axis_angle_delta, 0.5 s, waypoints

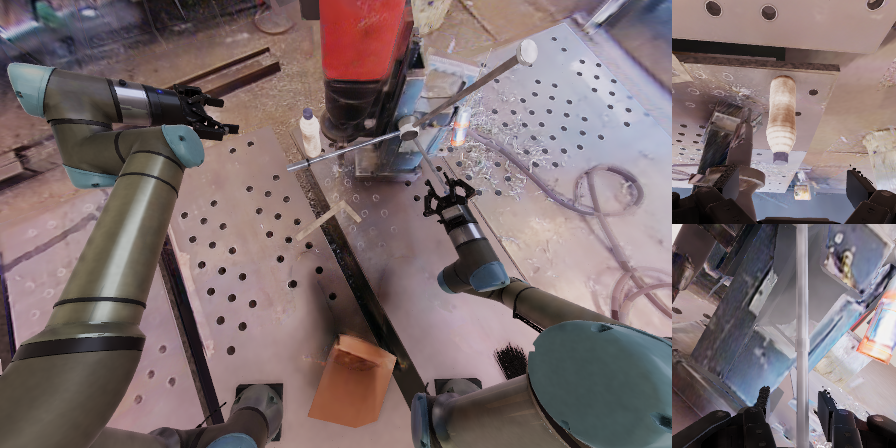R 661 -244 183, 96 13 -26, 27 -76 59, 42. L 792 335 304, 39 -68 -62, 87 50 0, 87. Camera 377 73 782, 25 -1 -97, -2 -100 1

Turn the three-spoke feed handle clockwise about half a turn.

right position: -8.7 -1.2 2.9; rotation: -0.84 -0.32 0.43 0.5; gripper: 8.8
left position: 0.0 0.1 0.0; rotation: 0.75 -0.40 -0.54 0.7; gripper: 8.7
